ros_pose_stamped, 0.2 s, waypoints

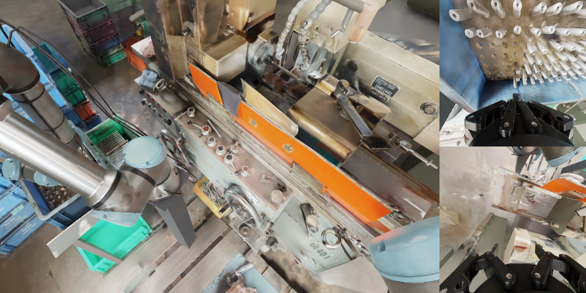R 375 -505 723, 47 -1 -88, 1 100 0, 88. L -34 805 167, 62 -11 -77, 32 94 12, 0. Camera -227 57 1160, 46 26 -85, 49 -87 0
right_pose: {position: {x: 0.3750, y: -0.5050, z: 0.7232}, orientation: {x: 0.003, y: 0.970, z: -0.002, w: 0.244}}
right_gripper: {position: 0.0875}
left_pose: {position: {x: -0.0341, y: 0.8055, z: 0.1667}, orientation: {x: 0.171, y: 0.926, z: 0.003, w: 0.336}}
left_gripper: {position: 0.0001}

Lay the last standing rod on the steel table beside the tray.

right_gripper: {position: 0.0876}
left_pose: {position: {x: -0.0342, y: 0.8062, z: 0.1630}, orientation: {x: 0.169, y: 0.925, z: 0.001, w: 0.339}}
left_gripper: {position: 0.0194}
